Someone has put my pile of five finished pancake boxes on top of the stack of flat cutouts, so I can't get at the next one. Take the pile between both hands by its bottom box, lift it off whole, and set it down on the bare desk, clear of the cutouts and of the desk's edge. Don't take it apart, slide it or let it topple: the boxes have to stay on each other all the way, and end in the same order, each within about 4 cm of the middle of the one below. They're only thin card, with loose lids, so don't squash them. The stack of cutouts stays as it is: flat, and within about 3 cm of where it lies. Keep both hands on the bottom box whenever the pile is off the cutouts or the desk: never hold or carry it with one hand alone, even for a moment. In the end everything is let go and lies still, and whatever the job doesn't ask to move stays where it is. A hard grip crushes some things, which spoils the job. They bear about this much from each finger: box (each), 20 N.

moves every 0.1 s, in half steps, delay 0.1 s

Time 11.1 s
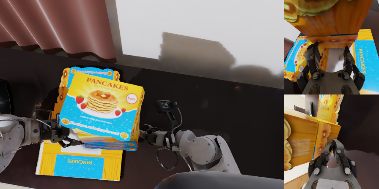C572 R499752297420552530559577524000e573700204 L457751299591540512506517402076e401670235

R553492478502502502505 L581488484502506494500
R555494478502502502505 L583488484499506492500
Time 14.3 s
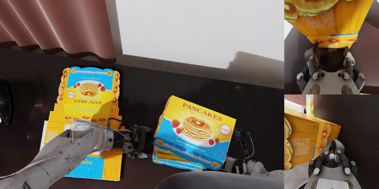C572 R553763281425552542562577516000e595696184 L512762289593538499492517402076e423685240

R486498497500498502505 L514492495
R486498497500498502505 L514492495
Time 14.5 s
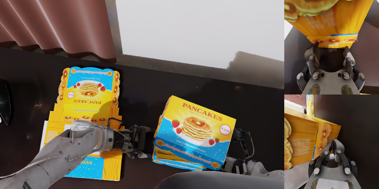C572 R553763281425551542562577515000e595696184 L512762289593538499492517402076e423685240

R486498497502498502505 L514492495
R496498498502498502505 L504494498
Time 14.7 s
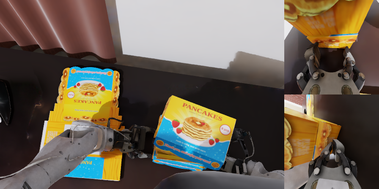C572 R553763281425551542562577516000e595696184 L512762289593538499492517402076e423685240

R506496500500498502505 L494494502
R516488497500498502505 L484486505
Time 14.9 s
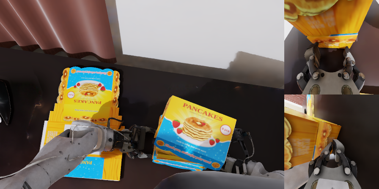C572 R553762281424551541561578516000e595695184 L512762289593537498491517402076e423684240

R528480496502498500505 L476480508
R545464507500510498513 L468462508500500500504
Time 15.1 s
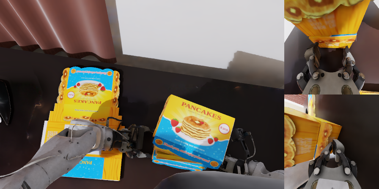C572 R555760281424550541560578517000e596695183 L510760290593536498491517402076e421683240

R553448516500520498513 L464448506
R558434524502528498540 L462432509500500500517
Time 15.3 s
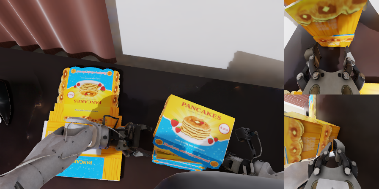C572 R560755282427550546561578512011e598694180 L506755290593536498491517402079e417681239

R562430528502532498538 L462428509500500500515
R556432530502532500540 L468430508502500500523
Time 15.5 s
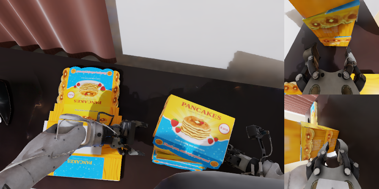C572 R566748285433551554562578504040e598693177 L503747291593536497491517402092e411678238

R550436533502532500540 L470436506502500502515
R538450527500528500540 L478452502500500500523
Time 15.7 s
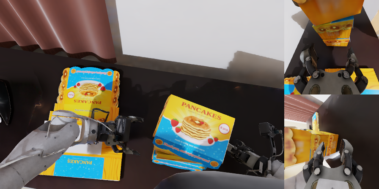C572 R571742289440551562563578497066e598692174 L500741292593537498491517402105e407676236

R526462522502522500540 L482464503500500500516e470468504
R513480511502512500539 L490484499500500500509e480478507
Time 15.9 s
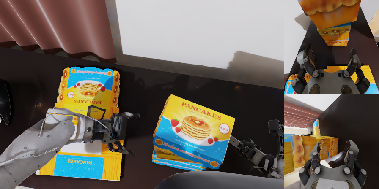C572 R574738291445550567562578492094e597692172 L499737292593536498491517402119e404673236

R504494502500502500526 L494494500
R502500500500500498512
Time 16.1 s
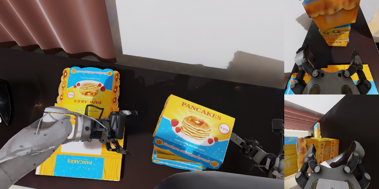C572 R574737291446550567562578492118e596692172 L498737292593536498491517402120e403672237

hold
hold
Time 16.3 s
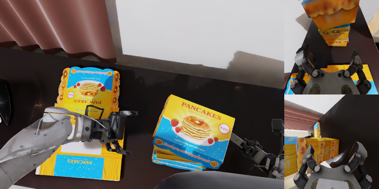C572 R574737292446550567562578492119e596692172 L498737292593536498491517402120e403672237

hold
hold
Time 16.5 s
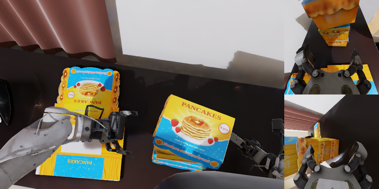C572 R574737292446550567562578492119e596692172 L498737292593537498491517402120e403672237

hold
hold
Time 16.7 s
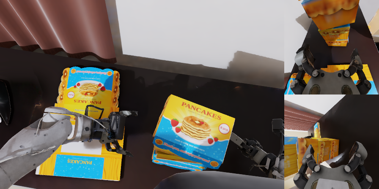C572 R574737292446550568562578492119e596692172 L498737292593537498491517402120e403672237

hold
hold
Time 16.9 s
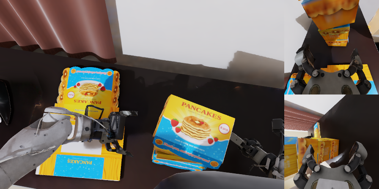C572 R574737292446550568562578492119e596692172 L498737292593537498491517402120e403672237

hold
hold
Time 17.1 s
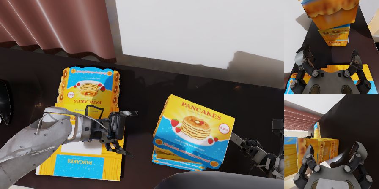C572 R574737292446551568563578492119e596692172 L498737292593537498491517402120e403672237

hold
hold
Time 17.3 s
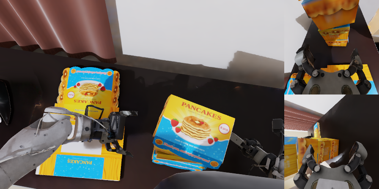C572 R574737292446551568563578492119e596692172 L498737292593537498491517402120e403672237

hold
hold
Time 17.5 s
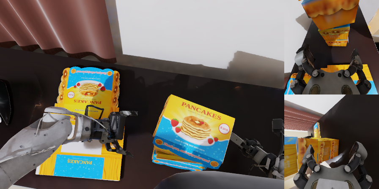C572 R574737292446551568563578492119e596692172 L498737292593537498491517402120e403672237

done
